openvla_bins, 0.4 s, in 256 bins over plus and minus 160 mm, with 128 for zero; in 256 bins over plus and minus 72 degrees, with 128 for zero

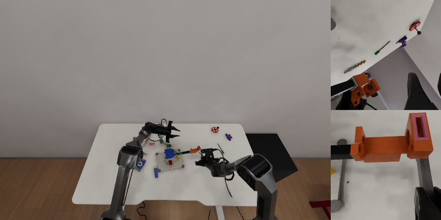R 245 314 963, -10 5 99, 99 -11 10, 10. L 86 160 1021, 87 20 45, 16 -98 13, 26. Camera 1019, -2 -67 -75

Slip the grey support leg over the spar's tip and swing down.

133 127 129 128 128 128 0 128 128 128 128 128 128 67
